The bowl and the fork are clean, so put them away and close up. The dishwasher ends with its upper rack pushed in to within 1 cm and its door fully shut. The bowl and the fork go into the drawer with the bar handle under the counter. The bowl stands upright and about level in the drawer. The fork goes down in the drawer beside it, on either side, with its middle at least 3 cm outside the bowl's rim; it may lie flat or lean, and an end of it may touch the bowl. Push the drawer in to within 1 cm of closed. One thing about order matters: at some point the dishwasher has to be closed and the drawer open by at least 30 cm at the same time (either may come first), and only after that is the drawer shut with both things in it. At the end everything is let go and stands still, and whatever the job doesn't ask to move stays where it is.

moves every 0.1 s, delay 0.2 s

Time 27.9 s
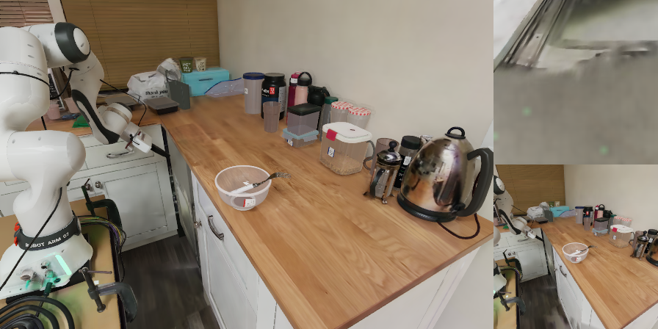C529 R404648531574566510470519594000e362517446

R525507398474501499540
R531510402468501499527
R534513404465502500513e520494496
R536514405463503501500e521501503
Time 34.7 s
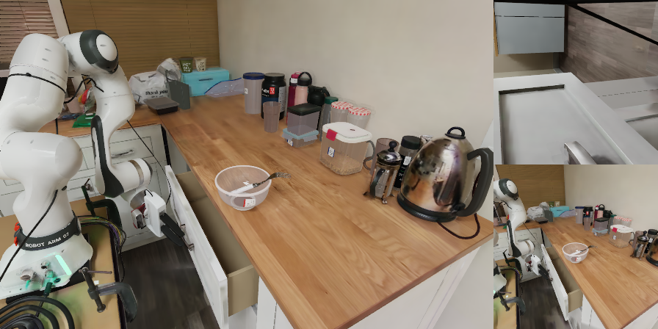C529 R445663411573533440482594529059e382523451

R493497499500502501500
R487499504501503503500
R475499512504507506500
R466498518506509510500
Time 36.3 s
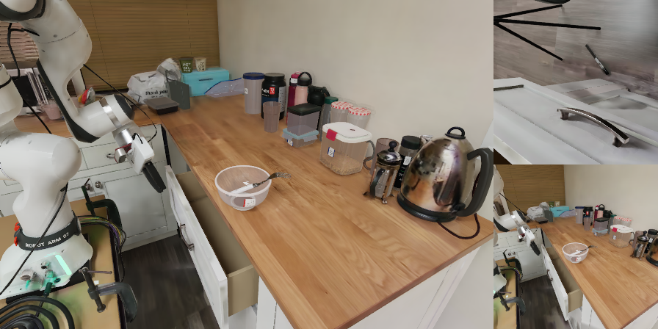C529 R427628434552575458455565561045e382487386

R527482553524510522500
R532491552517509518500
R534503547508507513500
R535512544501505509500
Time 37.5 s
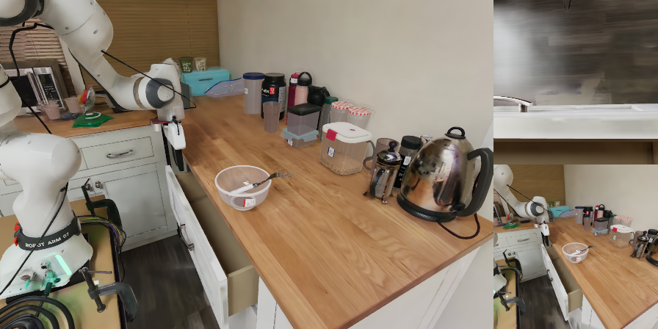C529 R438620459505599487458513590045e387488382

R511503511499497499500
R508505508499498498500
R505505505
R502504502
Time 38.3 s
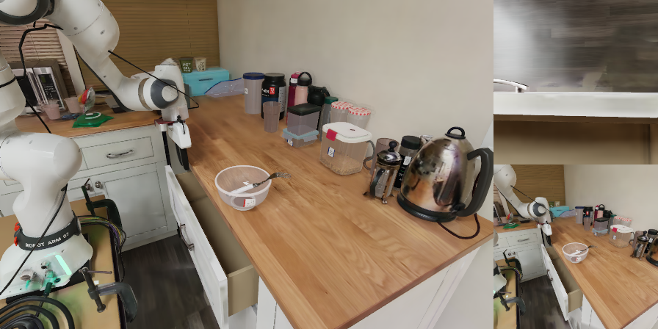C529 R441621462507599487455515588045e388488387

R498497498
R498497499
R498497499
R498497498
R498498498
R498499498
R498500497
R498501497
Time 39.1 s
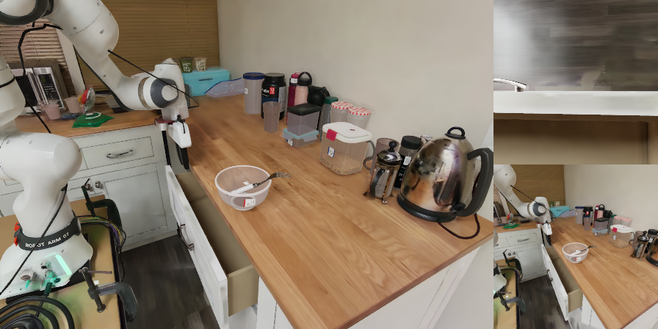C529 R441620463507599488455514588045e388488387

R499501497
R500500498
hold
hold
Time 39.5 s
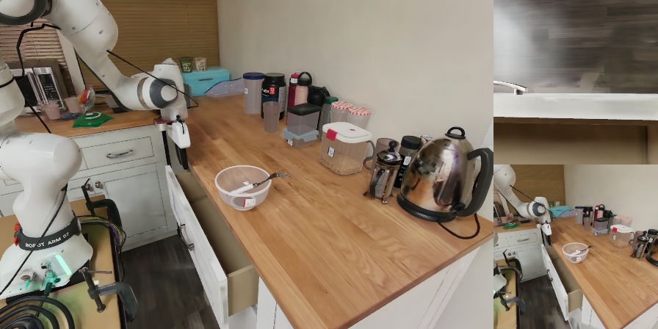C529 R441620462506599488455513588045e388488386

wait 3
R500507499
R499513499
R498526498
R498538499
R500547499
R501552499
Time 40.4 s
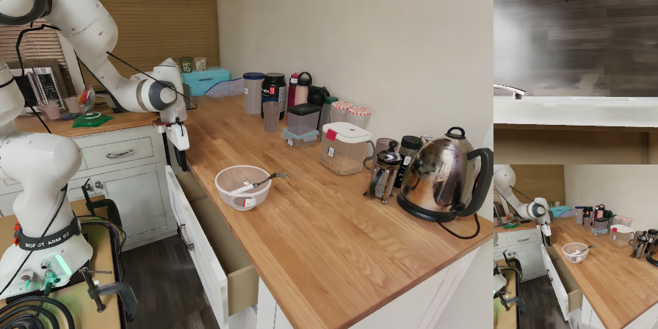C529 R439623461506599489455513588045e388488387

R498543499
R496532498
R493520497
R489511498
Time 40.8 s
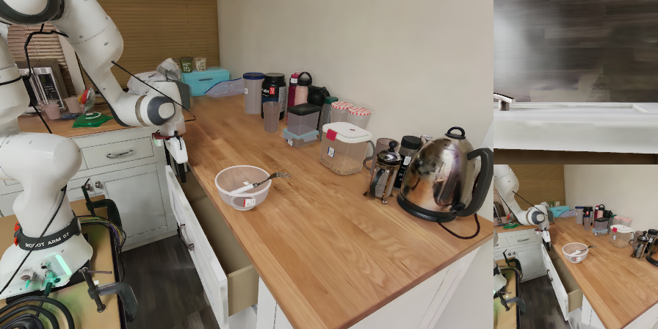C529 R438633460506599489456513589045e389489394

R486506498
R483504498
R477503494499500501500
R469502490498500502500
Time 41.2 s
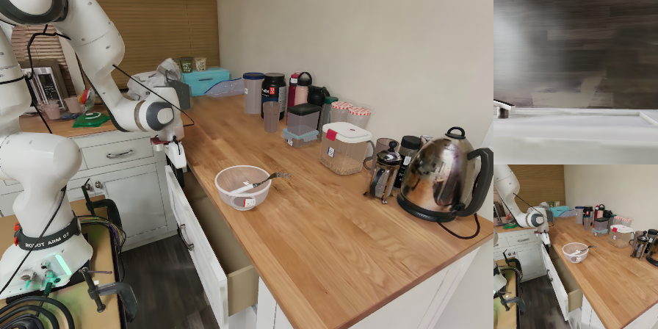C529 R436637458506599488455514588045e389490397

R453502482494499504500
R439501474491499506500
R427500468488499508500
R420499464487498508500
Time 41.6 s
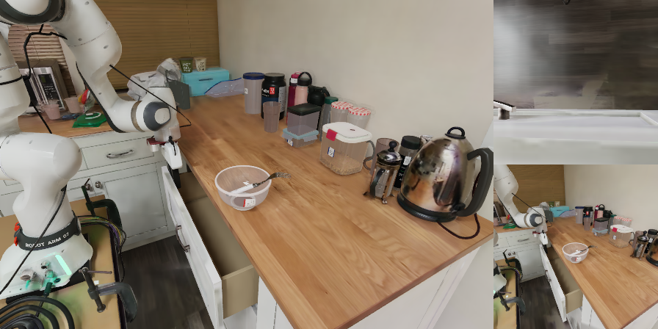C529 R432637456506599486456515588045e388489394

R418499463487498509500
R419499462487498509500
R427499465489500508500
R434499469490501507500
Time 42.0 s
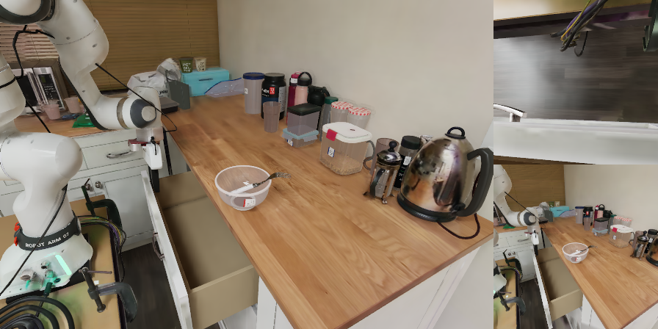C529 R414636447500596473453523585045e387488387

R445500474493501505500
R454500478496501504500
R464500483498502503500
R470500486498503502500e496500488
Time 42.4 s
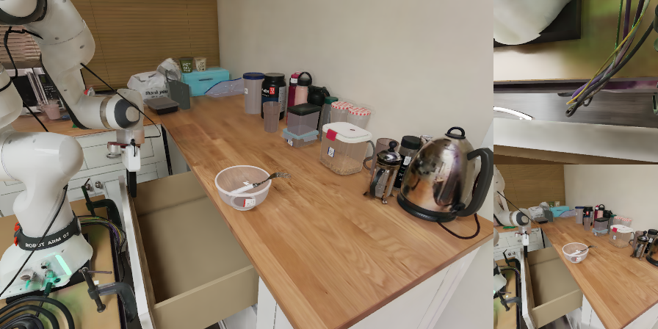C529 R397636439495594465450528582045e386488382

R477500490498503502500e496500492
R483500493499502502500
R488500495499502502500
R491500496499503501500
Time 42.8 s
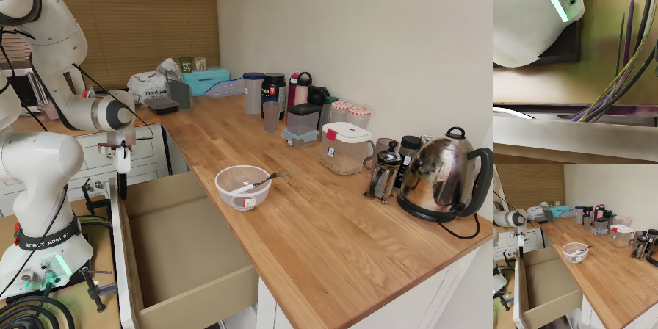C529 R391636436495593464449529581045e385488378

R491500496499503501500
R491500496499503501500
R492500497
R493500497
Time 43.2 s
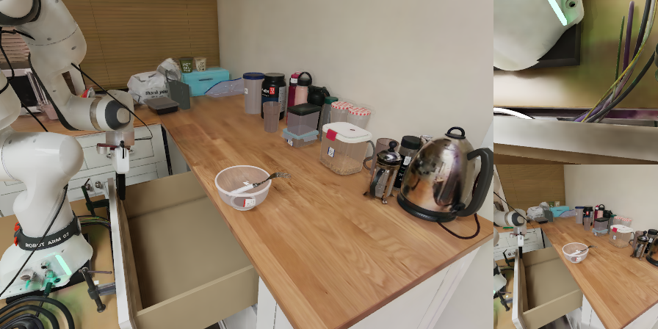C529 R390635436494593464449529581044e385488378

R495500498
R498500499
hold
hold
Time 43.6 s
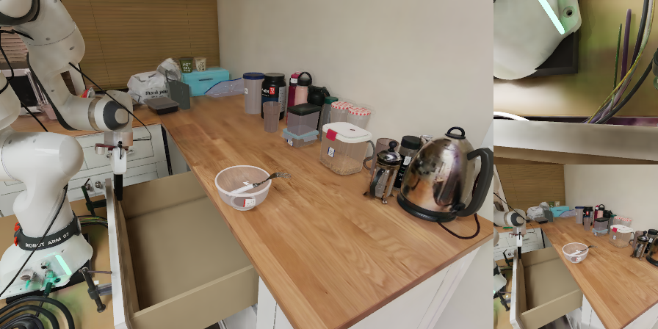C529 R388635435493593463451529582044e385488378

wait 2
R507500504
R512499506
R520489508501503499500
R527478510502506498500
R540460509503514495500
R549444508504521492500
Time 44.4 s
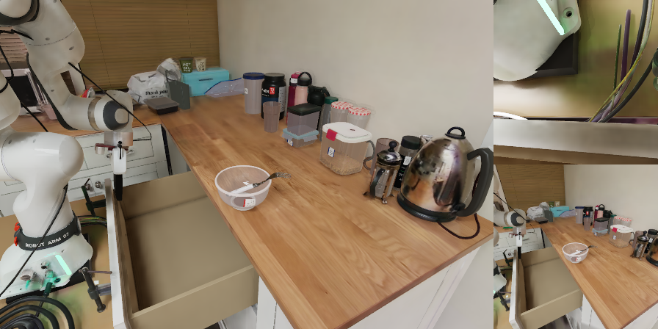C529 R389635435492593463452529583044e384488376

R560438498505534489500
R568437489505544487500
R572442479505552487500
R573447474504555487500
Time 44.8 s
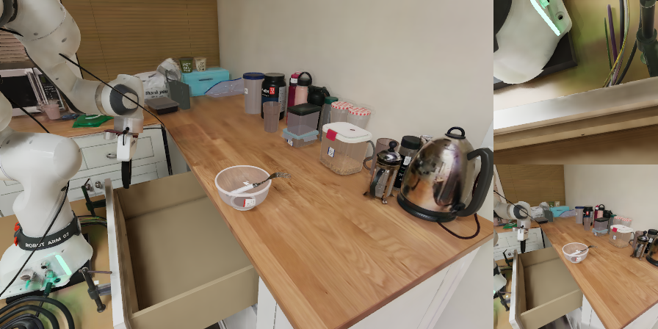C529 R400621435489594466476530592044e382490364

R572451472503557487500
R572454472502558487500
R570458474501558487500
R569461475501558488500
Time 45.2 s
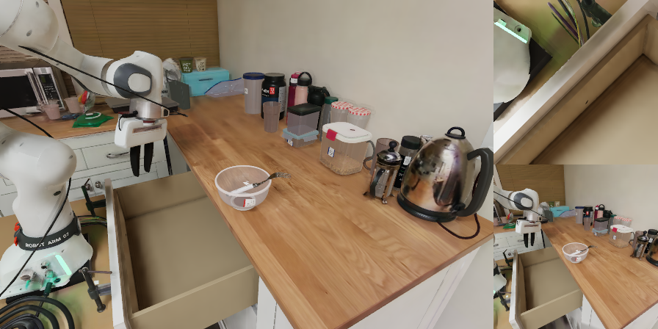C529 R418606428483596479534526590044e373494348

R565466477502558489500
R562470479503558490500
R559475483505559490500
R557479486506559489500
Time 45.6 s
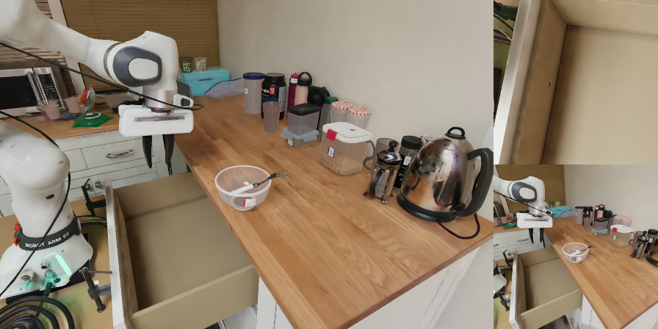C529 R436595421485599492583517554044e363496345

R555483488507559488500
R553485489507559488500
R550488491507558487500
R547492492507558487500
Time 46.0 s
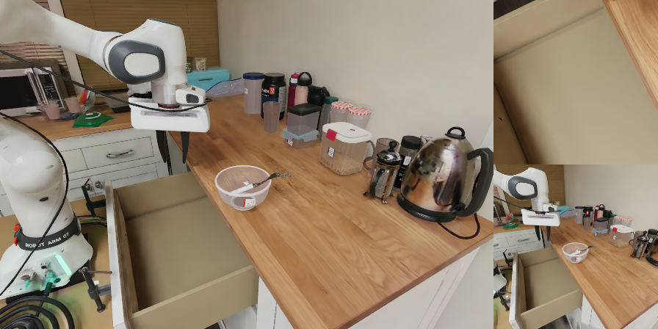C529 R450589416494600505600506496044e356496348

R545497493508558487500
R543500493508558487500
R544502492508557488500
R545503491507556488500
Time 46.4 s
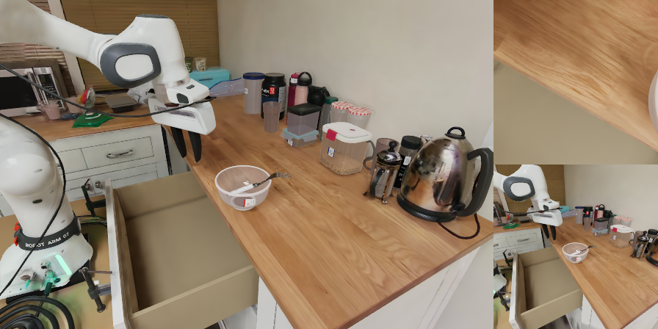C529 R462586414512599511579497439044e350495353

R551507490507554489500
R557512490507553489500
R562520490504539492500
R565527490501526495500
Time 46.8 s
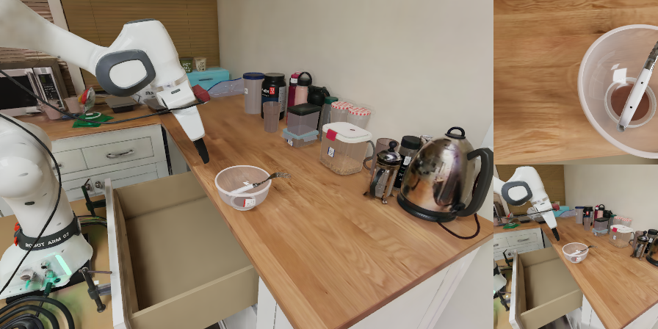C529 R472585412531595508530498405044e347493362

R557525491499513498500
R551521493498506500500
R539513496497502500500
R529507498
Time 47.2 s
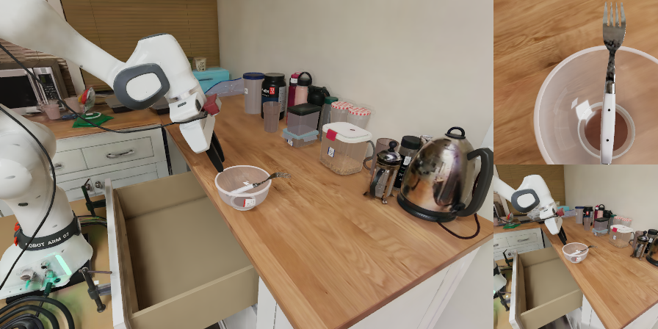C529 R482590410537593503502503400044e355489373

R523503498
R519501498
R518501497
R517502497
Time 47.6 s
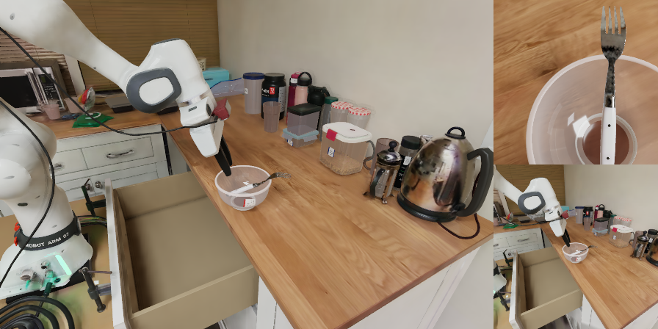C529 R488593410536593502500502400044e362487376

R515503497
R512504498
R508504499
R504502500
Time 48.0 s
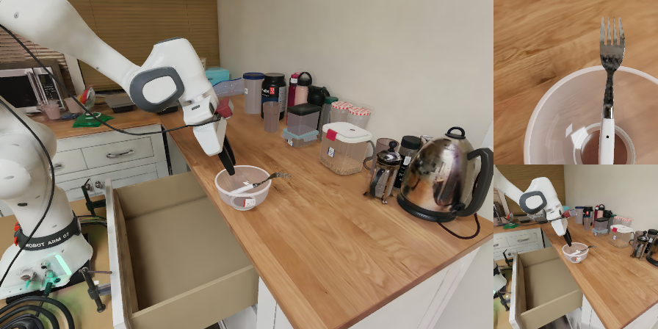C529 R490593409538593501500501400044e364487376

hold
R498498500
R497498500
R497498500
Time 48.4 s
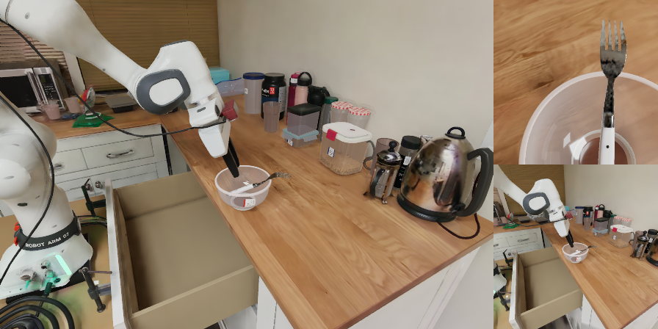C529 R493594409537593500500500400044e368487378

R496498500
R496498500
R496498500
R496498500
R496498500
R496499500
R496500500
R497501500
R498501500
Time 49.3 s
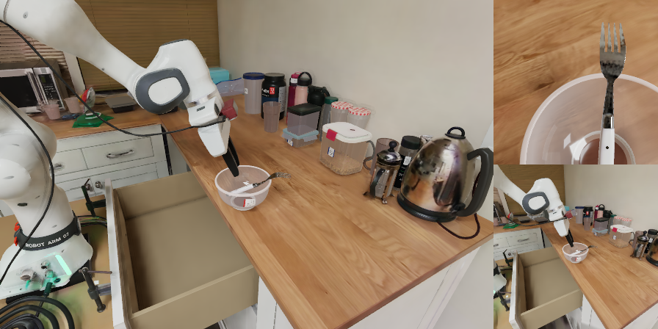C529 R493594409538593500500500400044e367487377

hold
hold
hold
hold
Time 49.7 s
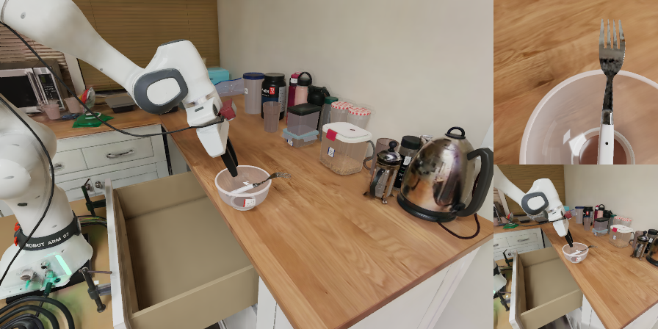C529 R492594409538593500500500400044e366487377

R504505500
R507511499500502500500
R512520498
R517528498500504500500
R521534497500504500500
R523537497500504501500
R522536497
